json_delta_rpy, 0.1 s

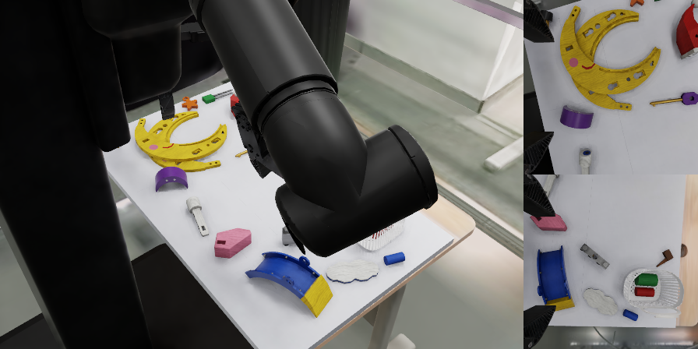R 151 -206 201, 26 5 -96, 11 -99 -3, 108. L 119 213 163, 1 -1 -100, -23 -97 1, 108. Camera -320 -720 898, 45 58 -68, 79 -61 0

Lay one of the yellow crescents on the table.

{"right": {"position": {"x": 12.0, "y": -7.3, "z": -4.1}, "rotation": {"roll": 0.3, "pitch": -2.2, "yaw": 1.2}}, "left": {"position": {"x": 5.6, "y": 1.8, "z": -11.6}, "rotation": {"roll": -0.2, "pitch": 0.5, "yaw": -3.0}}}
